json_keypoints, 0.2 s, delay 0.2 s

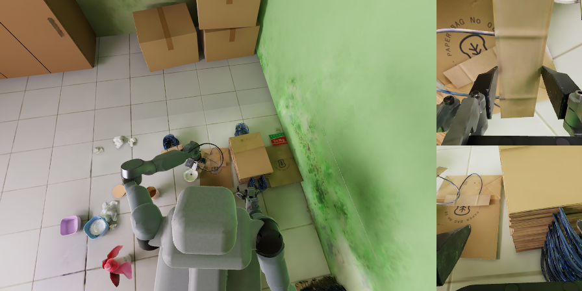R 295 -211 228, 80 11 -59, 14 -99 0, 101. L 477 80 108, 11 -18 -98, 40 91 -12, 44. Camera -11 -21 1550, 40 -1 -92, 3 -100 2
{"right": {"points": [198.9, -224.6, 299.2, 286.2, -151.1, 228.1, 303.3, -271.3, 228.5]}, "left": {"points": [464.6, 101.6, 225.1, 490.3, 109.1, 103.9, 464.6, 51.4, 111.6]}}

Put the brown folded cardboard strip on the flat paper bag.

{"left": {"points": [460.5, 78.3, 216.5, 485.6, 76.9, 95.7, 447.9, 34.1, 101.9]}}
